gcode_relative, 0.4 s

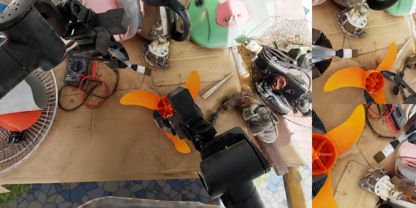R 384 -33 53, 57 41 -72, 59 -81 1, 68. L 490 97 132, -7 -46 -89, -99 14 0, 17. Camera 151 -3 841, 29 0 -96, 1 -100 0

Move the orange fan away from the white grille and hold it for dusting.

T1 G91 G1 X5.0 Y-8.3 Z-7.4 A0.3 B-0.1 C-4.4 S27.3
T2 G91 G1 X-0.3 Y-1.1 Z-0.7 A0.0 B0.0 C0.0 S0.0
